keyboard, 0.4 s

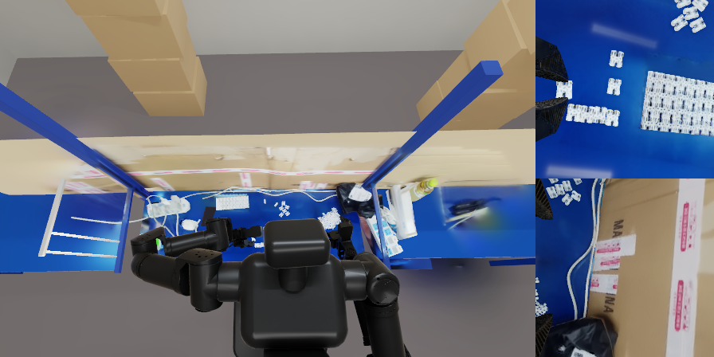R 271 1207 254, -14 59 79, 98 1 17, 95. L -88 1351 170, 33 94 6, 16 1 -99, 19. Camera 1390, -1 94 34, 100 1 0

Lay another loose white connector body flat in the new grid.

L> a3 f10 s19 e6 x6
